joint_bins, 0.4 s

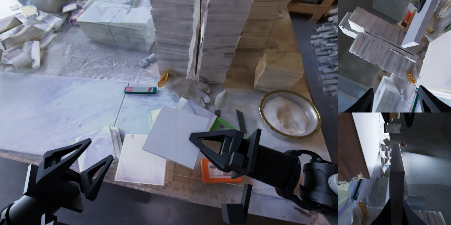R joints 1 -39 33 104 66 34 -11, 448 -14 164, 33 94 -3, 0 3 100, 11. L joints -30 29 -6 -111 -44 -32 -4, 411 169 166, 74 -67 8, -25 -38 -89, 56. Camera 349 8 448, 47 10 -88, 7 -99 -7

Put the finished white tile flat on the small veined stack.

123 126 135 127 125 126 126 0 139 139 120 133 93 116 112 130
